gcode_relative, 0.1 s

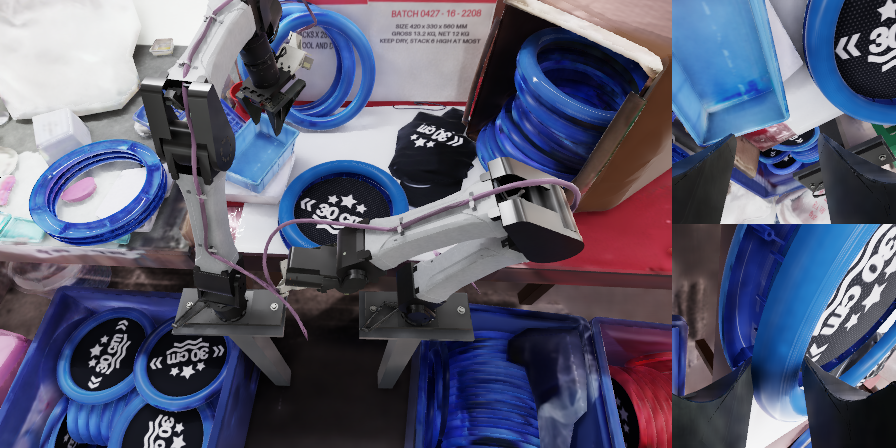R 104 -53 55, 56 17 -81, 78 21 58, 33. L 343 124 209, 8 -12 -99, -59 -80 4, 59. Camera -261 -54 762, 53 4 -84, 3 -100 -3

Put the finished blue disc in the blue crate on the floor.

T1 G91 G1 X0.6 Y0.2 Z-1.3 A0.0 B0.0 C0.0 S0.0
T2 G91 G1 X0.5 Y-16.1 Z-15.1 A0.1 B2.0 C-4.4 S57.9
